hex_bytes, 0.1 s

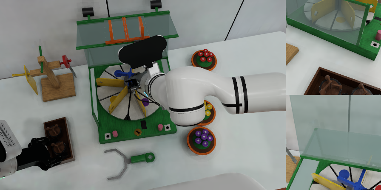R -14 654 364, -26 78 57, 92 1 40, 0. L -236 746 186, 53 74 41, 61 0 -79, 44. Camera 782, 0 90 43, 100 0 0

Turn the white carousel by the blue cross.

80C80B80D800800800FFF7FD8058028008008002E5
